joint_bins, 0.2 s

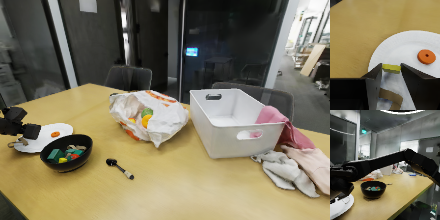R joints 52 149 128 -24 22 31, 456 478 46, 70 28 -65, 26 -96 -13, 29. Camera 105 -319 455, 84 33 -44, 37 -93 0

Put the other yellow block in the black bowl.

126 116 131 107 126 130 48
